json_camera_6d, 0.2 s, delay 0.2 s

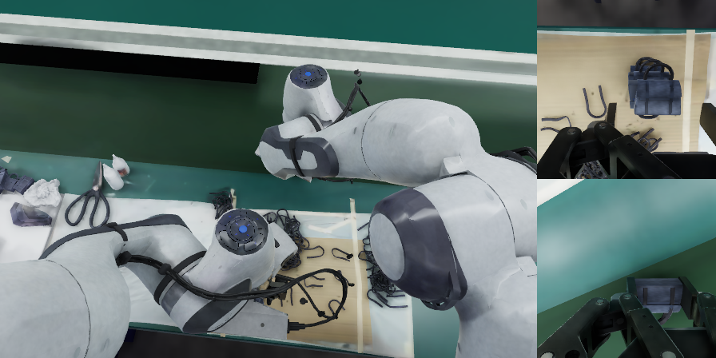R 72 -32 1076, 1 46 89, -86 -45 24, 41. L -37 233 851, 0 49 87, -100 -8 5, 76. Camera 966, 0 -47 -89
{"right": {"position": [0.072, -0.032, 1.076], "rotation": [-0.506, 0.767, -0.395, -0.862, -0.446, 0.239], "gripper": 0.041}, "left": {"position": [-0.037, 0.233, 0.851], "rotation": [-0.095, 0.869, -0.486, -0.995, -0.084, 0.046], "gripper": 0.076}}

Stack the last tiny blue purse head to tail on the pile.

{"right": {"position": [0.077, -0.056, 0.940], "rotation": [-0.478, 0.777, -0.410, -0.879, -0.421, 0.226], "gripper": 0.001}, "left": {"position": [-0.109, 0.154, 0.787], "rotation": [-0.105, 0.882, -0.460, -0.994, -0.094, 0.047], "gripper": 0.076}}
